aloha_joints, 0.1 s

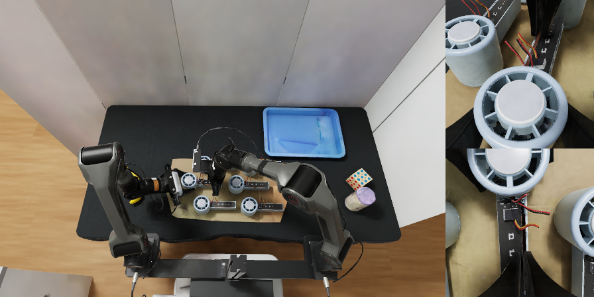R joints 53 124 -86 8 45 -41, 254 78 55, 2 24 -97, 100 -2 2, 0. L joints 11 122 -23 79 -60 8, 250 165 30, 30 -80 -52, -95 -32 -5, 59. Camera -110 30 1013, 46 1 -89, 2 -100 0
[0.191, 2.123, -0.409, 1.373, -1.044, 0.140, 0.59, 0.924, 2.158, -1.504, 0.145, 0.793, -0.721, 0.00]

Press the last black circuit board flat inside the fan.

[0.192, 2.123, -0.407, 1.373, -1.033, 0.134, 0.18, 0.928, 2.143, -1.481, 0.143, 0.760, -0.715, 0.00]
